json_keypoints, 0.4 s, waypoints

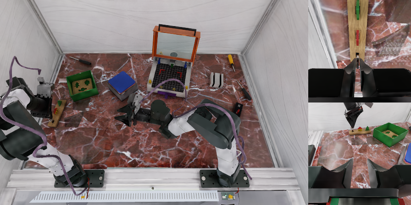R 248 149 136, 21 98 2, 98 -21 -2, 33. L 276 489 62, 35 -2 -94, -9 -100 -2, 4. Camera -120 2 857, 51 -1 -86, 0 -100 1
{"right": {"points": [223.3, 31.1, 133.0, 222.0, 154.0, 136.2, 274.2, 143.0, 135.4]}, "left": {"points": [233.2, 490.7, 174.3, 274.4, 476.6, 61.9, 276.7, 500.9, 62.3]}}

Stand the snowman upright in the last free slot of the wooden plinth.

{"right": {"points": [223.3, 30.9, 132.1, 222.1, 153.8, 134.8, 274.5, 142.7, 133.9]}, "left": {"points": [233.6, 492.7, 175.2, 275.2, 481.0, 62.8, 277.0, 501.0, 63.2]}}
